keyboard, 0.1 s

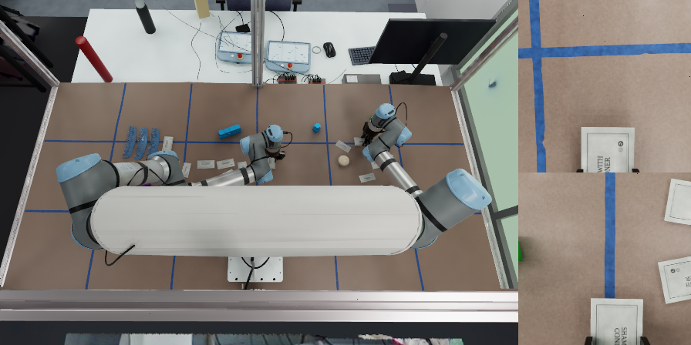R 594 1517 753, 0 100 0, -2 0 -100, 45. L 81 1518 637, 0 100 0, 100 0 -5, 46. Camera 1564, 1 94 35, 100 -1 0

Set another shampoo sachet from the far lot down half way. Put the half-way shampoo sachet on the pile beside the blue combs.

R> a10 r4 s2 q2 x21 L> a11 r1 w2 x22
